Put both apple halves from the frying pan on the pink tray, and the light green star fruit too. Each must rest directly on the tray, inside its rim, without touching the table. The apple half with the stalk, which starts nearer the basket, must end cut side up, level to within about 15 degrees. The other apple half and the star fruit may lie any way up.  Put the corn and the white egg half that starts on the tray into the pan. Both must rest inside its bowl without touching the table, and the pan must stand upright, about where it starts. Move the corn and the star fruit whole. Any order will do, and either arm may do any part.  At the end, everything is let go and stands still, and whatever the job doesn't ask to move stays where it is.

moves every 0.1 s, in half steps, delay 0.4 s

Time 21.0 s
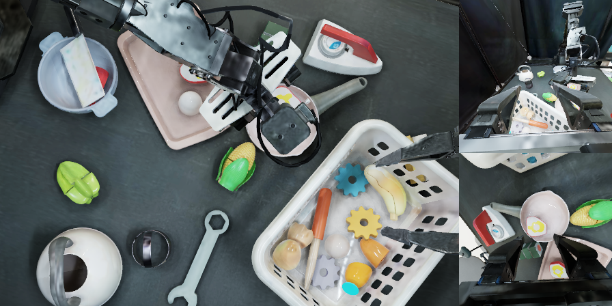C581 R516676298539592500427531440059 L538627258400510500501507600062

R503494495
R499498497
hold
hold
hold
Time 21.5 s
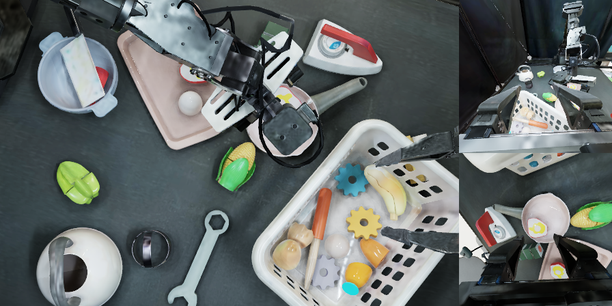C581 R517675297540592500427532439059 L538627258400510500501507600062

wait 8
R506506501508504497500
R512516499515510496500
R514530498512510497500
R515542496506506501500
R517544501
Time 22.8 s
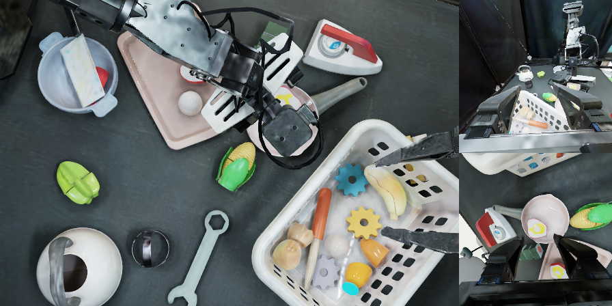C581 R517675297541591500427532440059 L538627258400510500501507600062

R516540503
R513538506
R509540509
R505530509
